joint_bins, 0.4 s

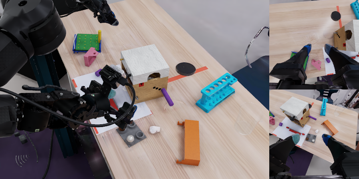R joints -77 37 30 131 32 15 -5, 160 -199 217, 74 33 -59, 41 -91 -1, 69. L joints 4 -63 20 108 -62 17 34, 310 232 176, 65 -13 -75, -15 -99 5, 41. Camera -18 -644 771, 29 62 -73, 91 -43 0

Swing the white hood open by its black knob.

128 128 128 128 128 128 128 189 114 148 155 155 159 168 153 113
